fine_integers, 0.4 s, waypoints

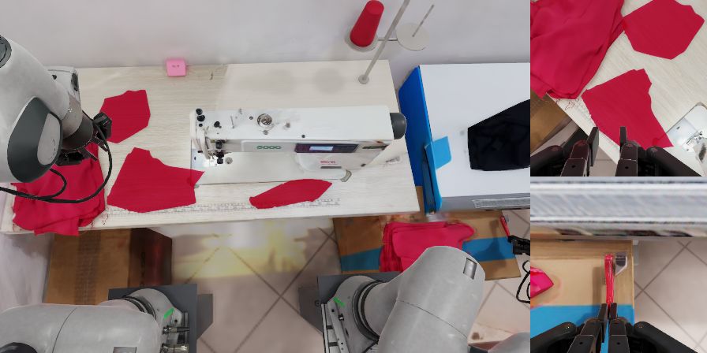R 153 -831 -71, 44 0 -90, 1 -100 1, 7. L 369 338 258, 7 8 -99, 71 -70 0, 26. Camera 79 2 926, 31 -5 -95, -6 -100 4
15266,-83141,-7073,30548,236,7168,714,36916,33775,25827,-28532,-11973,-1443,2605

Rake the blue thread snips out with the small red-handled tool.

15393,-84911,-8376,30183,12,7297,34,36917,33775,25817,-28538,-11965,-1434,2642
